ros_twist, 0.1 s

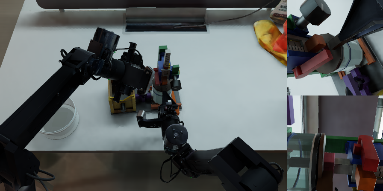R 435 -47 122, 99 16 -2, 1 1 100, 14. L 440 30 214, 30 -64 -71, -79 26 -56, 45. Camera -4 -5 852, 51 4 -86, 6 -100 0

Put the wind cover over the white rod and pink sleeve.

right_twist: {linear: {x: 0.001, y: -0.002, z: -0.014}, angular: {x: 0.00, y: 0.00, z: 0.00}}
right_gripper: {position: 0.000}
left_twist: {linear: {x: 0.000, y: 0.000, z: 0.000}, angular: {x: 0.00, y: 0.00, z: 0.00}}
left_gripper: {position: 0.044}
